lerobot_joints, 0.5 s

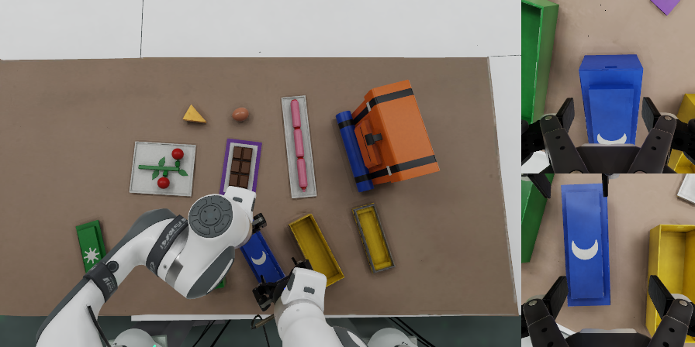R joints 22 -22 30 -153 6 148 21, 297 -48 121, 27 15 -95, 46 -89 -1, 87. L joints -21 6 -24 -125 -10 125 -63, 379 41 85, -18 -9 -98, 47 -88 -1, 72. Camera 450 -11 870, 12 1 -99, -1 -100 -1
{"right_j1.pos": 21.8, "right_j2.pos": -22.3, "right_j3.pos": 30.0, "right_j4.pos": -152.7, "right_j5.pos": 6.1, "right_j6.pos": 148.5, "right_j7.pos": 21.0, "right_grip.pos": 99, "left_j1.pos": -20.8, "left_j2.pos": 5.6, "left_j3.pos": -23.8, "left_j4.pos": -124.6, "left_j5.pos": -10.1, "left_j6.pos": 125.1, "left_j7.pos": -63.3, "left_grip.pos": 82}

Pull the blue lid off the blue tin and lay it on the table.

{"right_j1.pos": 17.9, "right_j2.pos": -15.5, "right_j3.pos": 36.8, "right_j4.pos": -152.9, "right_j5.pos": -1.2, "right_j6.pos": 156.7, "right_j7.pos": 29.3, "right_grip.pos": 99, "left_j1.pos": -21.1, "left_j2.pos": 5.4, "left_j3.pos": -23.9, "left_j4.pos": -124.8, "left_j5.pos": -10.8, "left_j6.pos": 125.6, "left_j7.pos": -64.6, "left_grip.pos": 82}
